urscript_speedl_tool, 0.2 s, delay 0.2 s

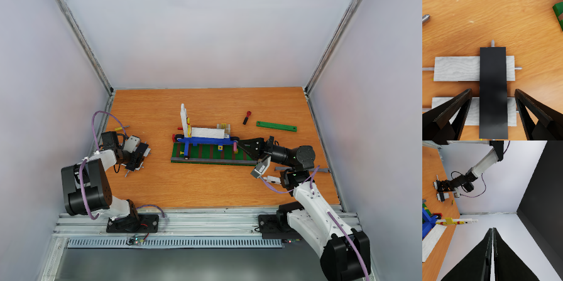R 100 614 361, -96 -18 22, 16 -98 -11, 0. L -355 916 470, 15 87 47, 94 3 -35, 70. Camera 944, 0 85 52, 100 0 0

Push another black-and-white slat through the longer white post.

speedl(in_tool([0.000, 0.000, 0.000, 0.00, 0.00, 0.00]), a=5) # right
rq_move(255) # right
speedl(in_tool([-0.005, 0.002, 0.012, -0.01, -0.01, 0.00]), a=5) # left
rq_move(60) # left
